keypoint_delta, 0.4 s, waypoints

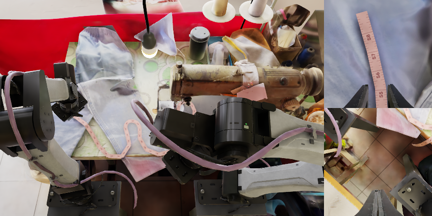R 38 538 146, -29 96 4, 72 19 67, 0. L -322 771 404, -28 93 23, 66 2 75, 17. Camera 835, 1 88 48, 100 -1 0

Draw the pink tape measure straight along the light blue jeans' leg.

R500500500 L489501513499496511492497505
